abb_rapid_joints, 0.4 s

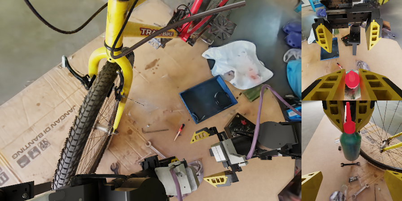R joints 79 40 31 -19 -17 -7, 8 -181 549, -11 89 -44, 99 12 -1, 94. L joints -92 110 96 -19 -6 -4, -5 -104 585, 7 -84 -53, -100 -9 0, 19. Camera 38 1 1061, 30 -14 -94, -19 -98 9
T_ROB_R: MoveAbsJ [78.8,39.7,31.5,-19.2,-16.5,-7.5], vmax, fine, tool0;
T_ROB_R: g_MoveTo 94.4;
T_ROB_L: MoveAbsJ [-92.1,109.9,96.3,-18.7,-6.0,-4.1], vmax, fine, tool0;
T_ROB_L: g_MoveTo 19.1;

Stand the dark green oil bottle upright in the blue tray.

T_ROB_L: MoveAbsJ [-92.5,110.5,96.0,-14.8,-8.5,-4.5], vmax, fine, tool0;
T_ROB_L: g_MoveTo 6.6;
